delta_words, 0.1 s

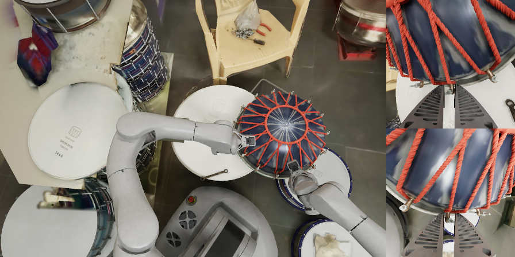R 377 1066 133, 24 92 31, 88 -34 33, 24. L 116 1065 310, 20 92 33, 0 34 -94, 23. Base. Camera 1204, -8 94 32, 100 8 0

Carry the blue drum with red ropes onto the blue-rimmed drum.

R right 0 close 24 L right 0 tipaway 0 close 23 B505494488
